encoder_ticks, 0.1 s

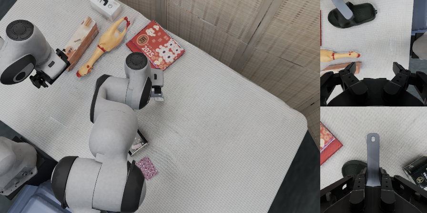R joints 20 18 6 -122 -3 140 34, 510 11 117, 0 0 -100, -76 -65 0, 26. L joints 1 -40 -1 -154 0 114 45, 330 251 300, -1 2 -100, -100 0 1, 85. Camera 211 -320 1425, 22 17 -96, 62 -78 0
2280,2255,2121,656,2015,3645,2431,26,2054,1589,2036,294,2050,3340,2558,85

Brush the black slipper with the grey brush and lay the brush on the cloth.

2279,2256,2121,657,2015,3645,2430,0,2054,1589,2036,294,2050,3340,2558,85
